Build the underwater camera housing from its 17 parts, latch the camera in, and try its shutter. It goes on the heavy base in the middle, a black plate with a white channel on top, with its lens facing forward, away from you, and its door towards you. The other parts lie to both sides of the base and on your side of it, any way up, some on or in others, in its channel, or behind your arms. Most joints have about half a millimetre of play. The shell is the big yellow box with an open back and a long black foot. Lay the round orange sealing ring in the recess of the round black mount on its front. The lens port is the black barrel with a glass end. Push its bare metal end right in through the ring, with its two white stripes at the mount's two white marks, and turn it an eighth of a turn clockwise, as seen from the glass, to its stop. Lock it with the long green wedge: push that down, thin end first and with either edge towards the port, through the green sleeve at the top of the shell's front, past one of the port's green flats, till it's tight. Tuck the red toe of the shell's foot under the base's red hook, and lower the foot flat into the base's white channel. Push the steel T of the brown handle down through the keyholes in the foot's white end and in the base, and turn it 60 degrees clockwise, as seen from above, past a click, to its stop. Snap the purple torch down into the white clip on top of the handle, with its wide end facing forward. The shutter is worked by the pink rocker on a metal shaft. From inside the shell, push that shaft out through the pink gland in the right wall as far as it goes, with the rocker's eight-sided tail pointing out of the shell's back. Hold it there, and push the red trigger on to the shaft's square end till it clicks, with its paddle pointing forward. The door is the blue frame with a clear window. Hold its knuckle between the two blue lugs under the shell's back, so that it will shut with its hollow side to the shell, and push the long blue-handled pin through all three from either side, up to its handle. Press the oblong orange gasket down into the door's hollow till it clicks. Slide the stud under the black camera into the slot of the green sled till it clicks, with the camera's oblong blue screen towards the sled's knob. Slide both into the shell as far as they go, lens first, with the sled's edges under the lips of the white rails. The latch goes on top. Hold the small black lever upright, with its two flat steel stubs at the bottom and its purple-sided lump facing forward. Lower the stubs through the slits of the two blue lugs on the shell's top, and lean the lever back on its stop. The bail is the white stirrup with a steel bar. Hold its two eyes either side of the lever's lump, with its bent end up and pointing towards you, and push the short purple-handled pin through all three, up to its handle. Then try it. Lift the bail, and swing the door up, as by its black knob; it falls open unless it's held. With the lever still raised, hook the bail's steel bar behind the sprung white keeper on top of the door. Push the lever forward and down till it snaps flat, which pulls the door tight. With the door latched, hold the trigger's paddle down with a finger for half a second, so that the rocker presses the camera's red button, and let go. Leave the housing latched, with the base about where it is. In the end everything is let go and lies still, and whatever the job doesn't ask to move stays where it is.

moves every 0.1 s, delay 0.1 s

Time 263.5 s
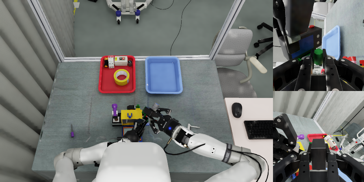C560 R517741356432527568549449570031e611716288 L516755353556524579495406533018e422753300

R496504495
R496504495
R497504495
R498503497
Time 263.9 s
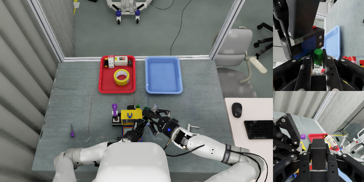C560 R517742355432527568549449570031e611717288 L516755353556524579495406532018e422753300

R498503497
R498503498
R498502498
R498502498
